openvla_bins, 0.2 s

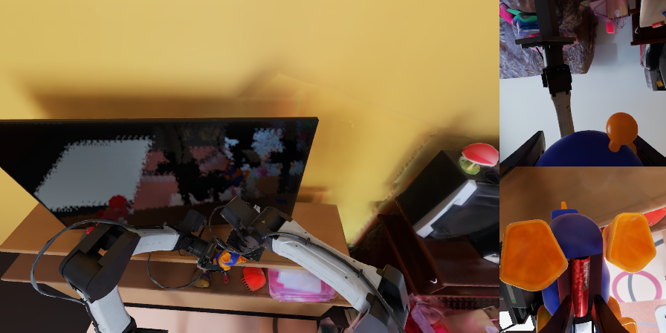R -32 249 664, -29 50 82, 86 51 -1, 14. L -70 320 715, 90 43 -9, 40 -71 58, 54. Camera 836, 2 -70 -71

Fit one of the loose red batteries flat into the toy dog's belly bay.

128 128 127 128 128 128 37 128 128 128 128 128 128 36
